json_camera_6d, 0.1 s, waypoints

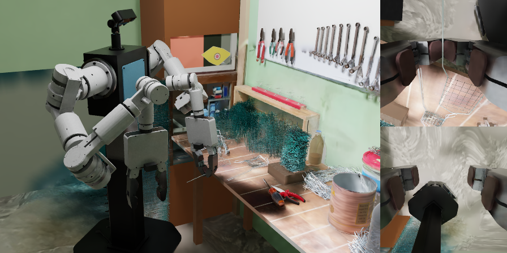R -161 280 1503, -3 94 35, -88 14 -45, 101. L 83 227 1840, 16 96 25, -66 -9 74, 13. Camera 869, 0 -94 -34
{"right": {"position": [-0.161, 0.280, 1.503], "rotation": [0.469, 0.321, -0.823, -0.883, 0.144, -0.447], "gripper": 0.101}, "left": {"position": [0.083, 0.227, 1.840], "rotation": [-0.733, 0.281, -0.620, -0.663, -0.085, 0.744], "gripper": 0.013}}

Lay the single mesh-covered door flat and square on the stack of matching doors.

{"right": {"position": [-0.162, 0.280, 1.502], "rotation": [0.469, 0.321, -0.823, -0.883, 0.143, -0.447], "gripper": 0.101}, "left": {"position": [0.083, 0.224, 1.838], "rotation": [-0.732, 0.284, -0.619, -0.662, -0.085, 0.744], "gripper": 0.013}}
